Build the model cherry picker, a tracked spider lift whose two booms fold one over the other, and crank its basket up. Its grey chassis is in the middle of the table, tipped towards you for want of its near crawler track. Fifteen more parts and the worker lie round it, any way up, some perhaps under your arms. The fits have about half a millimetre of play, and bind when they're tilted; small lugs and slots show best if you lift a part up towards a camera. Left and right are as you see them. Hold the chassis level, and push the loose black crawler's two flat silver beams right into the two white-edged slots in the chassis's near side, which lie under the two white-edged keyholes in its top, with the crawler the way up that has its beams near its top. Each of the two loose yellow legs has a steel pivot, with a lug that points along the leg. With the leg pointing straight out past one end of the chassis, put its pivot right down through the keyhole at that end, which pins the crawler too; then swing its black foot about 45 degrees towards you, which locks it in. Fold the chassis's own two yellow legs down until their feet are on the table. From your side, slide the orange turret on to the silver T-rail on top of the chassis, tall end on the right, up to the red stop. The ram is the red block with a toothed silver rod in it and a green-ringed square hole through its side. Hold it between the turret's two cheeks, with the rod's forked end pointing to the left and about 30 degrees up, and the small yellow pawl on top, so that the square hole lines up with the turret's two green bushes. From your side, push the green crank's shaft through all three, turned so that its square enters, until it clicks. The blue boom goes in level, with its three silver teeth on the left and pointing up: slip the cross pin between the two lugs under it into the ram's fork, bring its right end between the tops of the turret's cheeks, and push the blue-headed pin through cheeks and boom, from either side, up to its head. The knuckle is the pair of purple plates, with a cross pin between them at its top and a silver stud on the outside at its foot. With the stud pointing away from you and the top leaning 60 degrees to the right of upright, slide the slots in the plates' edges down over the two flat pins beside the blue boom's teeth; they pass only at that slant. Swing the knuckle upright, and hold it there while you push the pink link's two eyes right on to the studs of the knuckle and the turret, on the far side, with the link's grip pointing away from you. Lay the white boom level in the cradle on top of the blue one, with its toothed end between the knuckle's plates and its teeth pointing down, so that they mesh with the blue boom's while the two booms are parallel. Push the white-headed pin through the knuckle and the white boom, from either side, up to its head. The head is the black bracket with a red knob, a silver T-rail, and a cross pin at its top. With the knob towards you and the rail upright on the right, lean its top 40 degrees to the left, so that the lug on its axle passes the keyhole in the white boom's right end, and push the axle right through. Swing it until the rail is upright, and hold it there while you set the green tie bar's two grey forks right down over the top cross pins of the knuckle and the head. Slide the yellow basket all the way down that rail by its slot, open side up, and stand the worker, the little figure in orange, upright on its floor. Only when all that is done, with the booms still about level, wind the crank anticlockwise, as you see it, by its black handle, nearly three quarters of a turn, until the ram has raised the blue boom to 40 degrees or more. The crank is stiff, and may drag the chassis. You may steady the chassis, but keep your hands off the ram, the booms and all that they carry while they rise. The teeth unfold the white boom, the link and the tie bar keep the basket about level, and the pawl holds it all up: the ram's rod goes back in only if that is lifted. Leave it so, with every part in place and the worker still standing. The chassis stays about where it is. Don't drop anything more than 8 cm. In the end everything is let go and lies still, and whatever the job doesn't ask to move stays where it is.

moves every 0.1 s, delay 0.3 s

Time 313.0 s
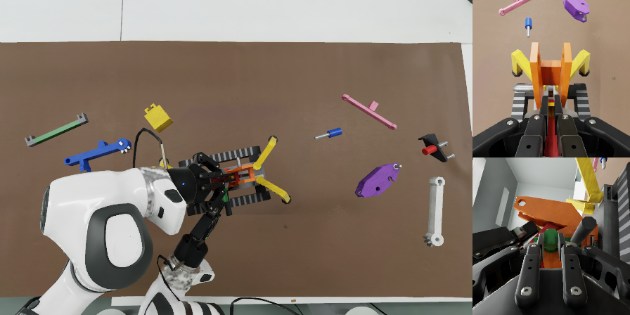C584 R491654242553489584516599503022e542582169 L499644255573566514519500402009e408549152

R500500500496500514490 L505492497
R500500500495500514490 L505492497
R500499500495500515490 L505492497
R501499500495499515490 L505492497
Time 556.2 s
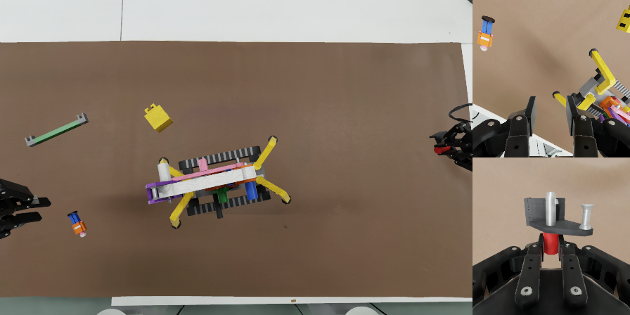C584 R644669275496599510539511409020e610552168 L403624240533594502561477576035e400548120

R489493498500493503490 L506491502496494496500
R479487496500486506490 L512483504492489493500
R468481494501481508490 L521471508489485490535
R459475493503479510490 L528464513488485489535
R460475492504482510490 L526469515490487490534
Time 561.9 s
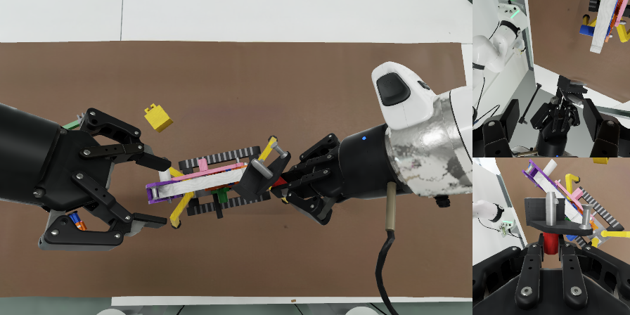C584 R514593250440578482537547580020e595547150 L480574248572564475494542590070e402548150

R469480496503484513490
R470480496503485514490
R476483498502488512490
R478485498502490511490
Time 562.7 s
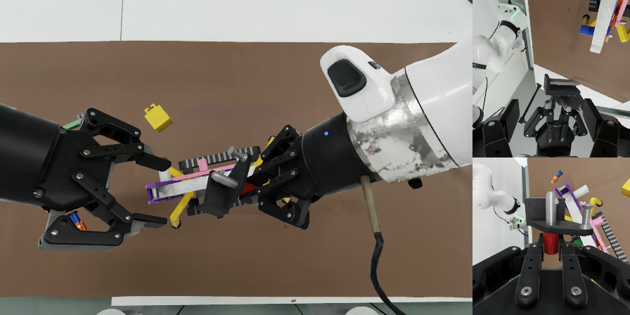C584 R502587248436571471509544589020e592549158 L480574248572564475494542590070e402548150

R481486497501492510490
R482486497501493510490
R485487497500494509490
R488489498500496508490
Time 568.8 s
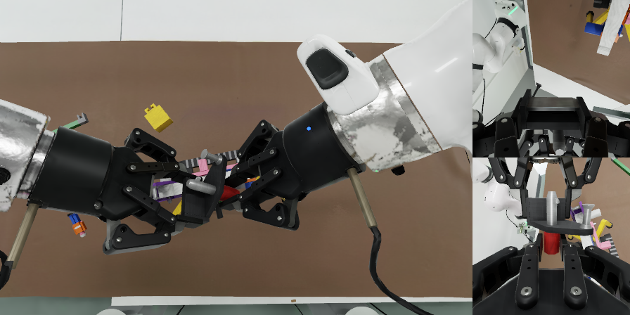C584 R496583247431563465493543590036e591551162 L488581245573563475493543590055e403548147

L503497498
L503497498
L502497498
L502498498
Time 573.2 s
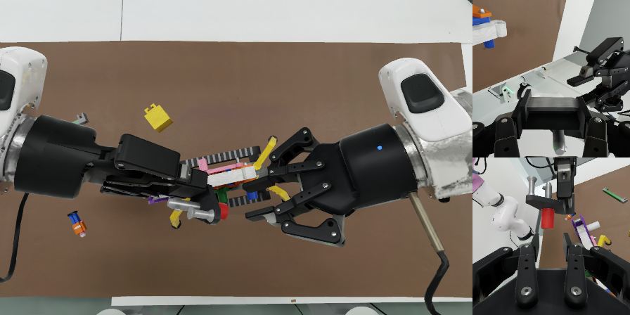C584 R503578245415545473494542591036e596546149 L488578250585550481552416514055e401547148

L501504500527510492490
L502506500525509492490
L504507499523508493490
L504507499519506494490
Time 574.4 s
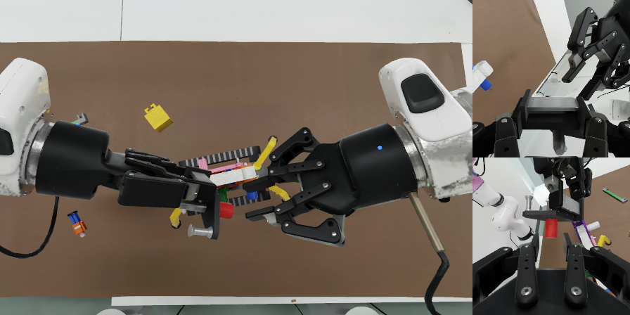C584 R503578245415545473494542591036e596546149 L491579250587545483538414466055e401547146

L499501498
hold
hold
L501500502
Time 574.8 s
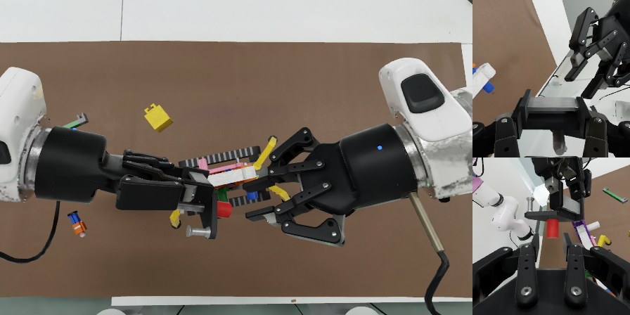C584 R503578245415545473494542591035e596546149 L490580250588545486538414465055e401547144

L501500502
L501500502
L501500502
L501500502
L501500502
L501500502
L501500502
L501500502
L501500502
L501500502
L501499502
L501499502
L501498501
hold
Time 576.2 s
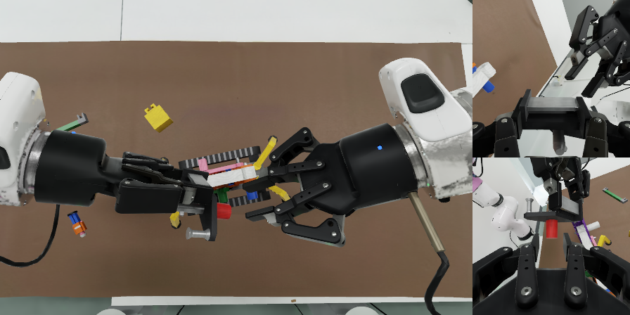C584 R503578245415545473494542591035e596546149 L490580250588545486538414465055e401547144

hold
hold
hold
hold
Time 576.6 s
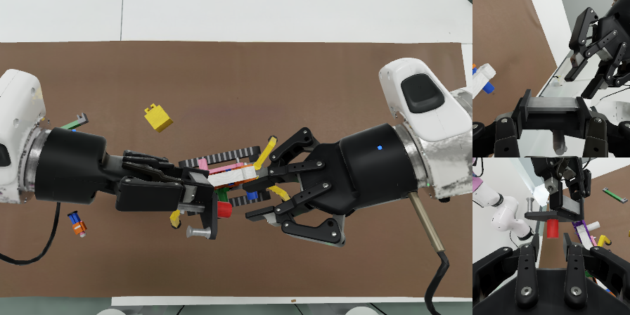C584 R503578245415545473494542591035e596546149 L491580250588545486538414464055e401547144

R496503500
R492505499499499499500
R489507498
R487509499
R486511500
R485511501
R487509503
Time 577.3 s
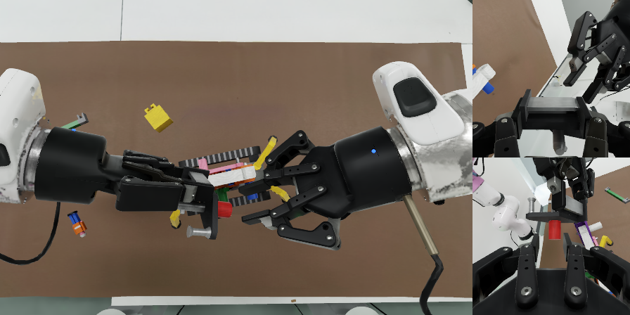C584 R502578243416545471492542590035e596546149 L491580250588545486538415464055e401547144

R487508503
R488508503
R487508503
R487508503
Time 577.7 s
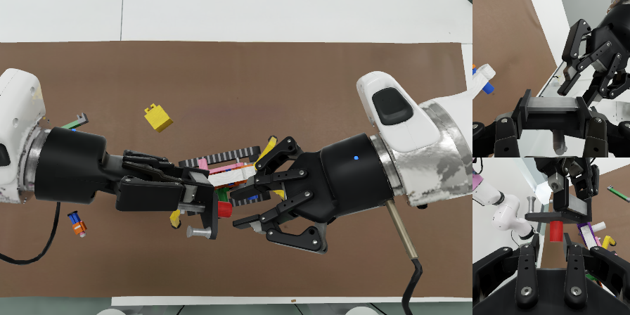C584 R499580242416546471492543590035e595546149 L491580250588545486538415464055e401547144

R486508503
R486507503
R488506504
R490504504
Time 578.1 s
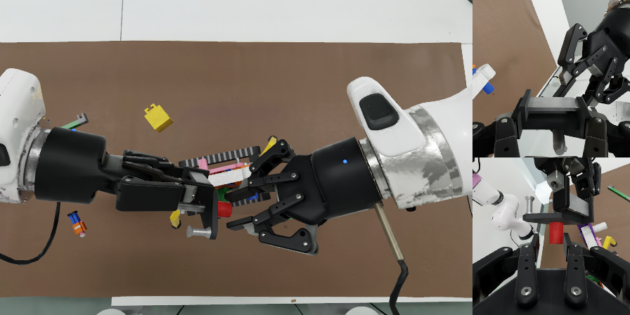C584 R497581242416546471492543590035e595546149 L491580250588545486538415464055e401547144

R492503505
R493502506
R493502506
R493502506
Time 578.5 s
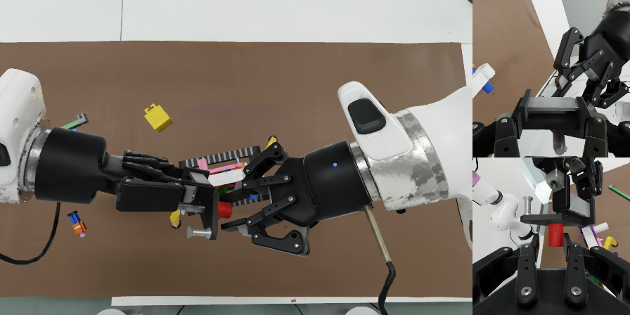C584 R496582241416546471492543590035e595546149 L491580250588545485538414465055e401547144

R494502505
R496501503
R499500502
R500498502
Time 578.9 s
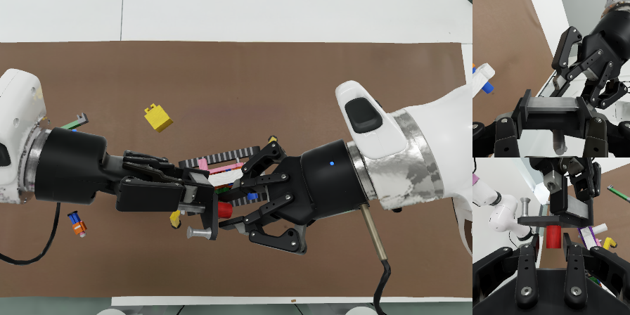C584 R494583242416546472493542590035e594547149 L491580250588545485538414465055e401547144

R501498501
R501498501
R500498500
R500498500
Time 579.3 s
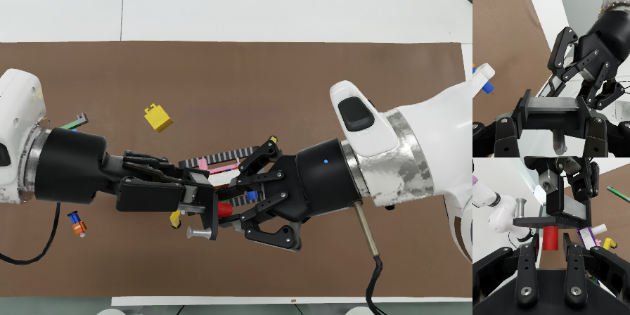C584 R494583242416546472493543590035e594547150 L491580250588545485538414465055e401547144

hold
hold
hold
hold
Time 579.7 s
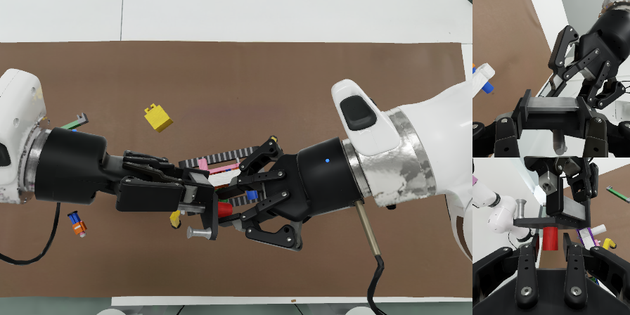C584 R494583243415546472493543590035e594547150 L491580250588545485538414465055e401547144

R500500500499499500464
R500500500499499500464
R500500500499499500465
R500501500500500500480
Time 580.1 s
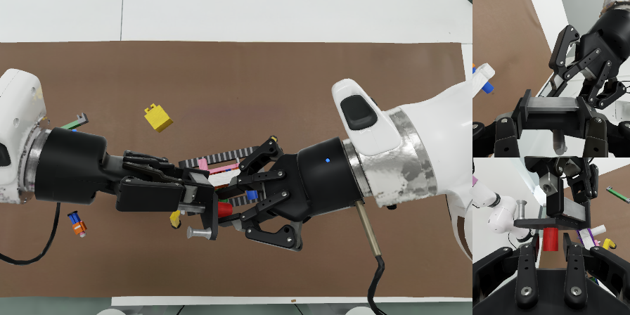C584 R494583243415546472493543590035e594547150 L491580250588545485538414465055e401547144

R500501500500500500480
R500501500500500500480
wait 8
L499500500501501500515
L499500500501501500515
L499500500501501500515
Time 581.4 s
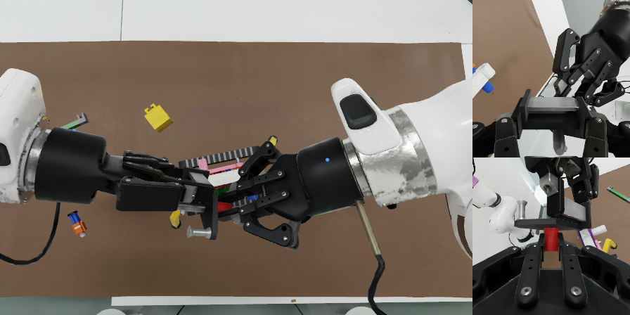C584 R494583243416545472493543590020e594547150 L491580250588545486538414465055e401547144

L499500501501500500510
L499501501
R501497499 L499502501
R501496498 L499502501
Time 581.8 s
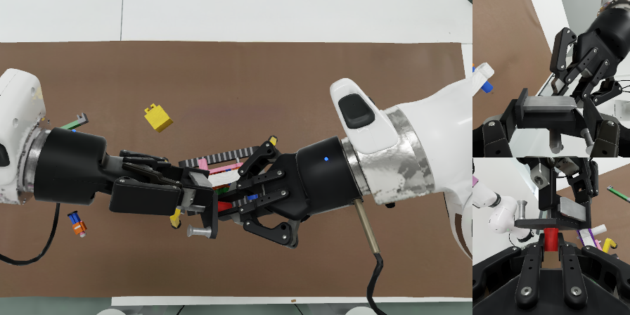C584 R494584243416545471493544590020e594547150 L491579250588545485538414465070e401547144

R501496498 L500502501
R501497498 L500502501
R501497498 L500502501
R501498498 L500502501
R501499498 L491498502
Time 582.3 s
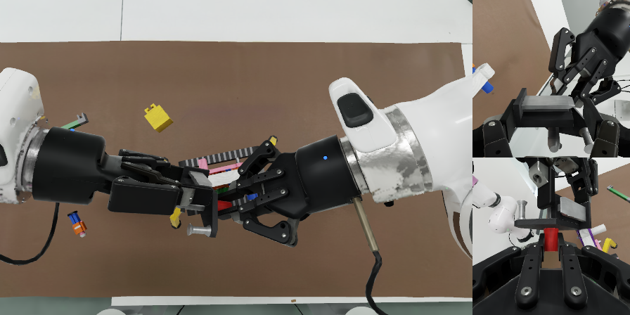C584 R494583243416545472493543590020e594547151 L491579250588545485538414464070e401547144

R501499498 L483493503
R501499498 L470487505
R501500498 L460481504499500501500
R501500498 L464481503
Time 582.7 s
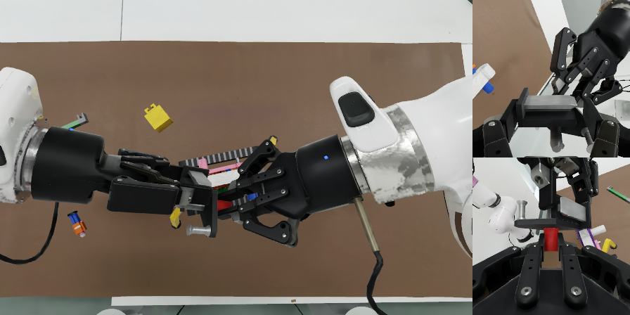C584 R494583243415545472493543590020e594547151 L489579251588545486538415464070e401547144

R501501498 L465486503493497505500
R501502499 L468492503487493510500
R502503498501503492490 L468498504481490513500
R503505498502505485490 L468501505479488514500
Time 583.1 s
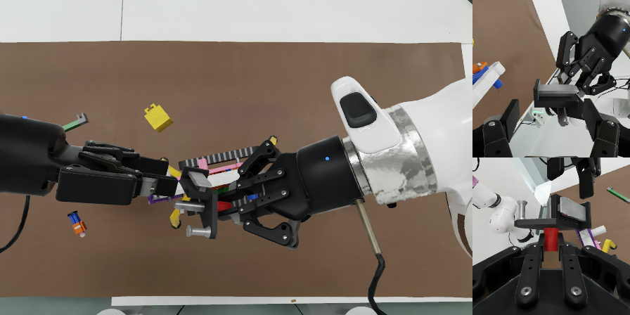C584 R494582243415545472493543590020e594547150 L479575253588545487539415465070e400547145

R504506497503508478490 L466505508479486514500
R504505498504511474490 L465509510479485514500
R504504499504512473490 L463513512479485514500
R505504500504513474490 L461515514479485514500
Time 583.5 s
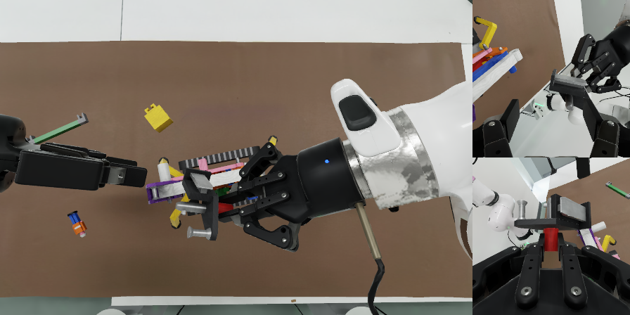C584 R495584242419553474499543590020e594546148 L469576255583555488553417485070e399547145

R507506501504514475490 L460518516479484514468
R509508502504515477490 L459519517480484513468
R507506504503512483490 L470515514484488510469
R508507503503513484490 L470515513485488509486
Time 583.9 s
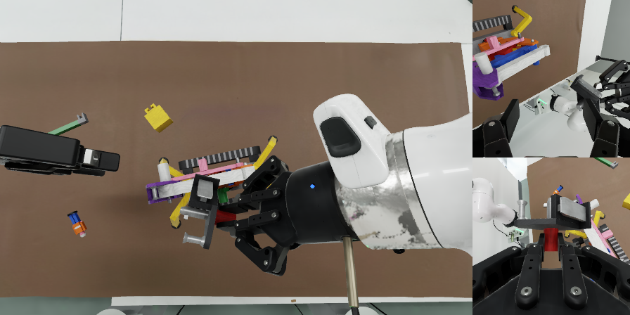C584 R496585239433573483520539590020e594546143 L457582258575565490566425509069e398547146

R511509502503514484490 L468517513485487510500
R510509502503513485490 L471515512487488509500
R511510499504514486490 L468517512487487509500
R514513497504516487490 L466519513487486509500
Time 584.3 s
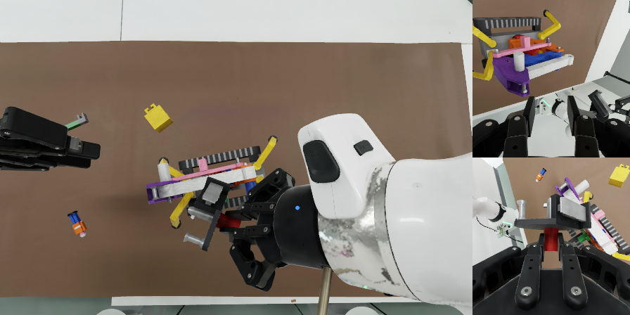C584 R498587237445583491537534587020e594546140 L447588262569571490571435527038e397548150

R515513497504516488490 L469518512488487509500
R517516495504517489490 L467520514488486509500
R519518494504518489490 L466521516488485509500
R519519495504518490490 L468521516489485509500
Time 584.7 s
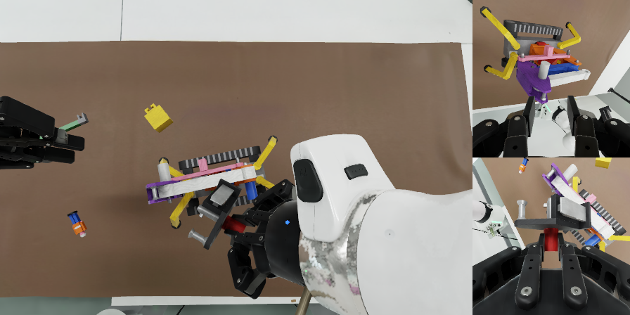C584 R500590235454589497551529581020e593545137 L437594265564576491572445543038e396548152

R520521495505519491490 L467523518489485509500
R521522496506519492490 L466524519489484510500
R521522497506519492490 L467524519490484509500
R522523498507519493490 L467525520491483510500
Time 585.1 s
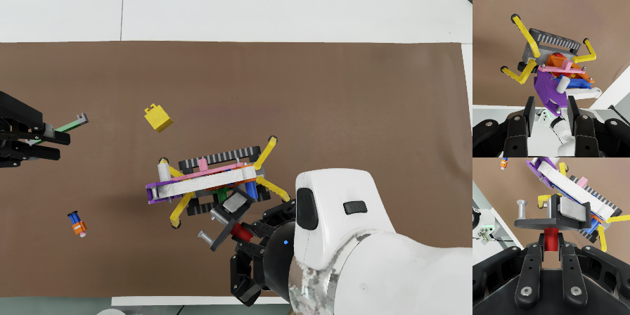C584 R502595232462592503566525571020e594545131 L426601268558581491570456557038e395549155

R521524499508520494490 L466526521491483510500
R520523500509519495490 L467525520492483509500
R519523502510519496490 L467526520492483509500
R518523503511519496490 L465528520492482510500
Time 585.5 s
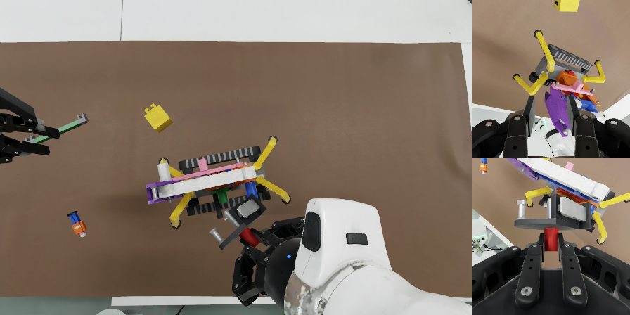C584 R506603229468594511579520558020e595546123 L416609271551585492564468570038e394550159

R517521504511518496490 L467527519492482510500
R515521506513518497490 L467528519493482510500
R513519509515517497490 L467529520493481510500
R512517510515516497490 L468527519494482509500
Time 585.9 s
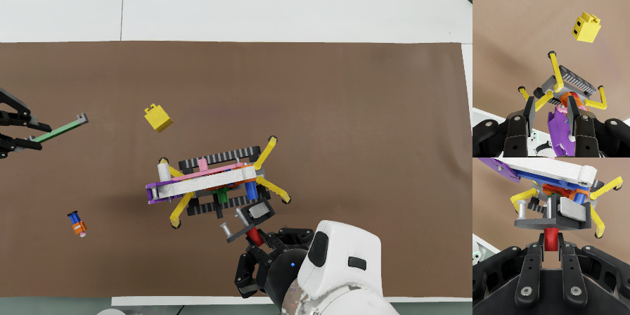C584 R509611228472594521588517544020e594548116 L405617275545589493555479581038e393551162

R510518511516515497490 L468529518494481509500
R509519514516515498490 L467531518494481509500
R507517514516513498490 L470529516494482509500
R505513519512509498490 L470531516495481509500
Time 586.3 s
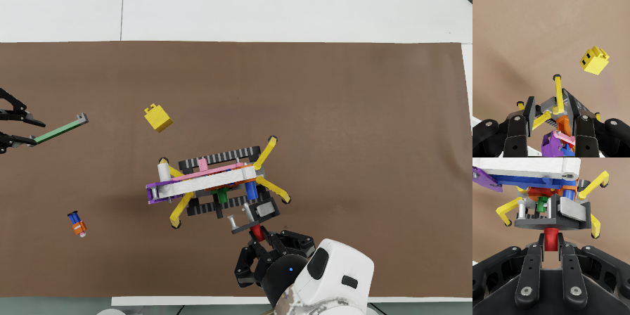C584 R510619229477591534594513531020e592549110 L396626279538592494542488590038e392553166

R502507524509505498490 L469532517495480510500
R500501526507502498490 L473529515496481509500
R498497521505501498490 L473531514496480510500
R494497515504500499490 L472533514496479510500
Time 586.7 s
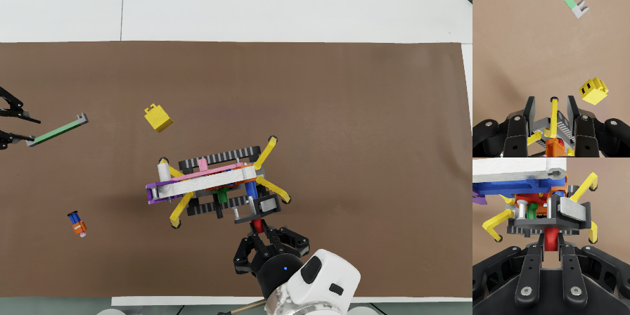C584 R511626232481588544597510521020e589551107 L386634283530595495527496596038e391554170

R492496511503499499490 L477529511497482509500
R491496510503499499490 L476531511497480509500
R491496510503499499490 L475534512497478511500
R491496509 L481527509498482509500
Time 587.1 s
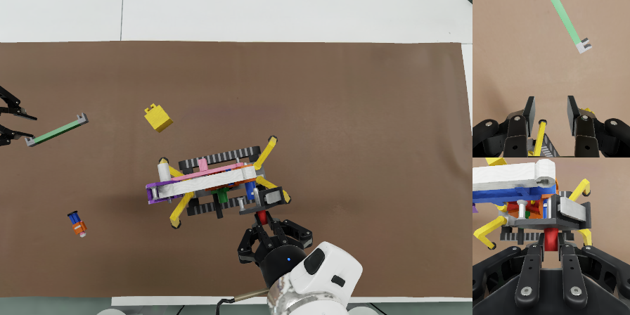C584 R513626235483587546598508520020e587551108 L377643287523597497510501599038e390556174

R491496508 L482530510498480510500
R493496506 L482532510498478511500
R495497505 L480537510499474512500
R497498503 L482538510500474512500
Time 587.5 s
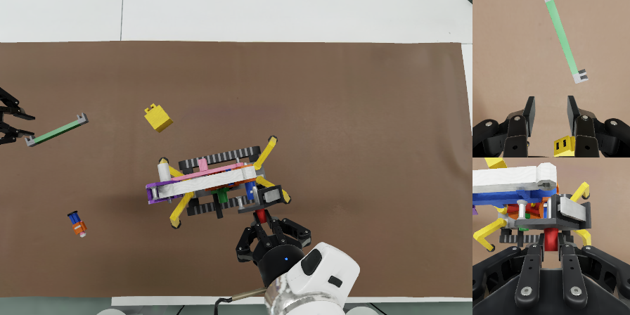C584 R512626236484586549598507520020e587551109 L370651289515599498492503600038e389558177

L487530507500480509500
L492527505500486507500
R501500498 L495523504500491505500
R502500498 L496522503500493504500
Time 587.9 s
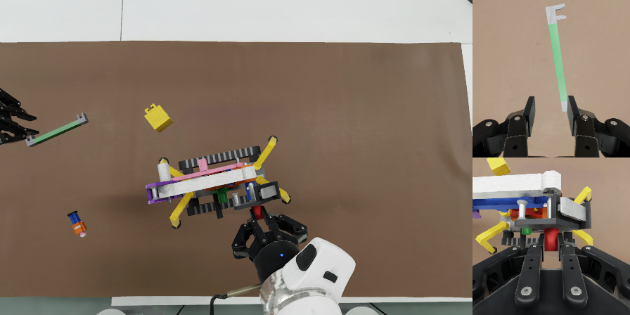C584 R510625238483586548597507521020e587550110 L365662292506600499470502595038e389560180

R502500498 L496520502500494504500
R502500499 L497518502500494504500
R502500499 L497515503501495504500
R502500499 L498513503501495504500
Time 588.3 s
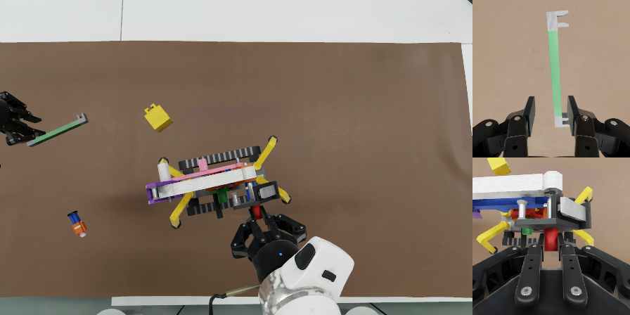C584 R510625238483586548597507521020e587550111 L363668292504600499465502593038e390562182

R502500499 L498512502501495503500
R502500499 L498512502500495503500
R502500498 L498512502500495503500
R502500499 L499509502500496503500
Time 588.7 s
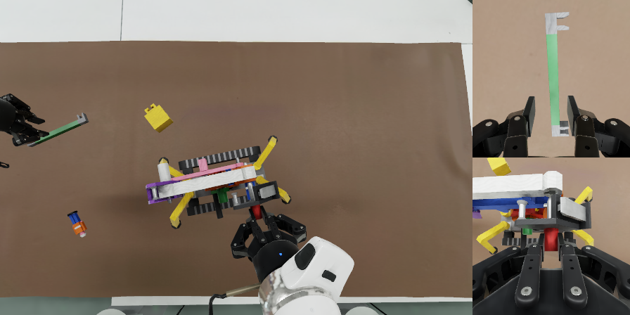C584 R510625238483586548597507521020e587550111 L362671293502600500462501593038e390563184

R502500499 L500507502500497503500
R502500498 L500504502500497503500
R502500498 L500503502501497503500
R502500499 L500503502501497503500
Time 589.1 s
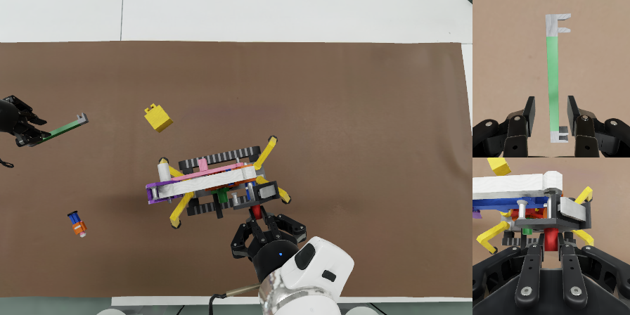C584 R510625238483586548597507521020e587550111 L362673292502600500461501592038e390563185

R502499499 L500503502500497503500
R502499499 L500503501500497502500
R502499499 L500502501
R502499499
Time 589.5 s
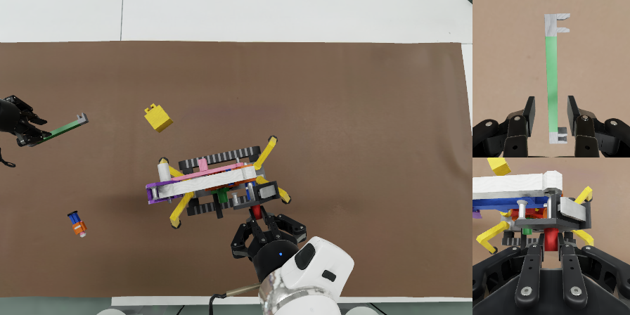C584 R510625238483586548597507521020e587550111 L362674293501600500460500592038e390563185

R502499499
R501499499
hold
hold
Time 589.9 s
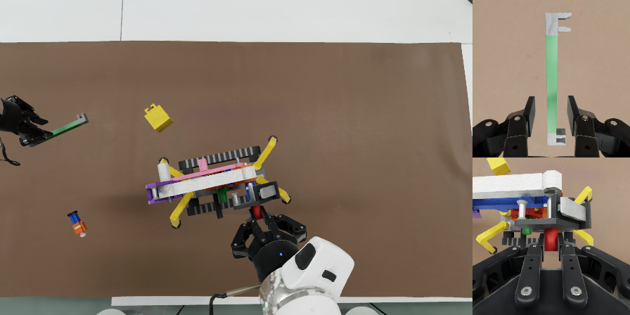C584 R510625238483586548598507521020e587550111 L362674293500600500459500591038e391564185

hold
hold
hold
L501509500
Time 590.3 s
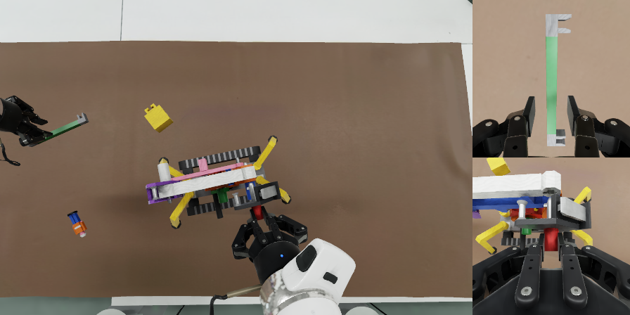C584 R511625238483586549598507521020e587550110 L362674293500600500458500591038e391564185

L500516500
L501521500
L501522501
L502519501
L502514502
L503511502
L503509501
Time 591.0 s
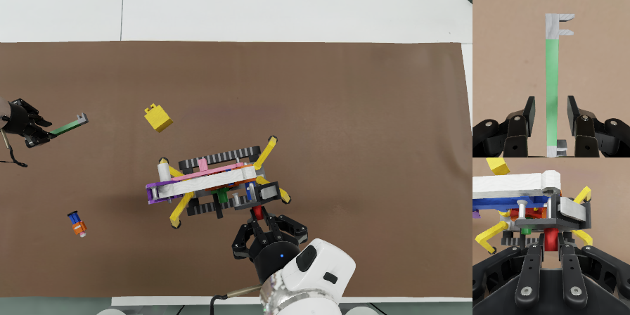C584 R511625237484586549598507521020e587550110 L361681293499600500458500591038e391565187

L504509501
L504509501
L504507501
L505504501
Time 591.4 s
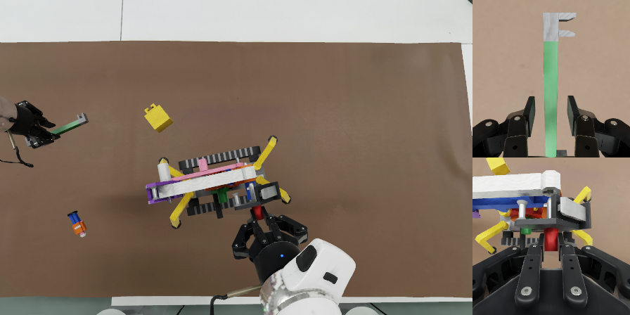C584 R511625237484586549598507521020e587550110 L361684293498600500458500591038e391567189

L505502502
L505501502
L505500502
L505500502
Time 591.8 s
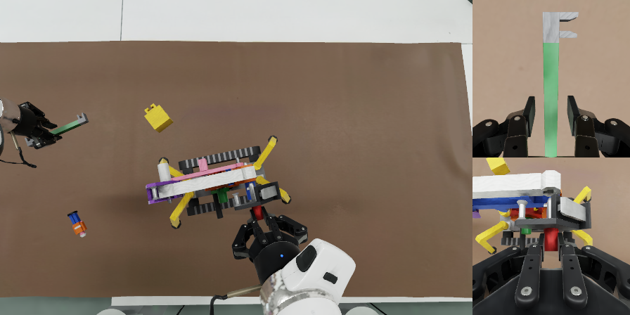C584 R511625237484586549598507521020e587550110 L361685293498600499458500591038e391567189

L505500501
L504500501
L502500501
hold
hold
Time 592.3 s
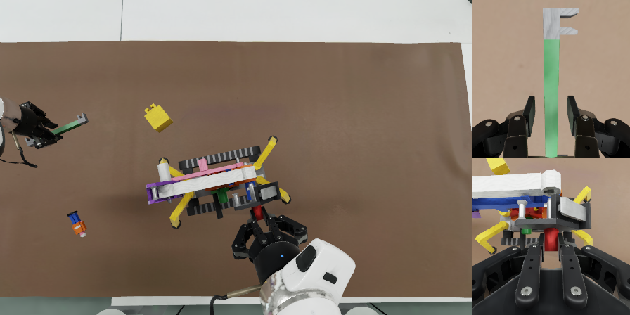C584 R511625237484586549598507521020e587550110 L362686293499600500458500591038e391567189

hold
L499500500500502500462
L499500500500501500462
L499500500500501500463
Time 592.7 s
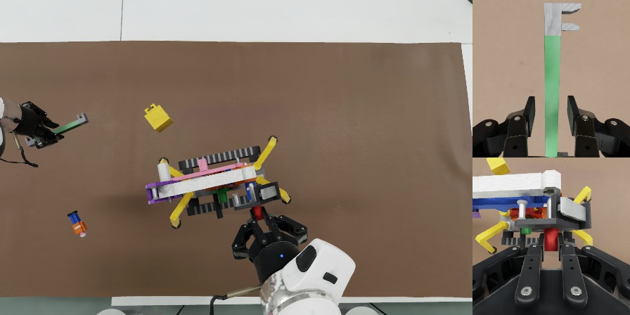C584 R511625237484586549598507521020e587550110 L362686293500600500458500591038e391567189

L499500500500500500480
L499500500500500500486
L499500500500500500486
L500500500500500500486
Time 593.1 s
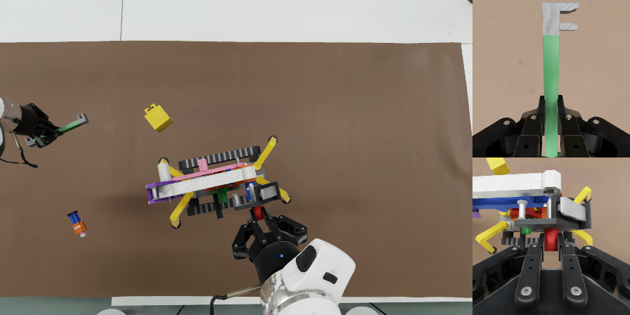C584 R511625237484586549598507521020e587550110 L362685293500600500459500591014e391567189

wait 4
L500498500
L500495500
L500487500
L500480500
L500468499
L501458497
L501464495
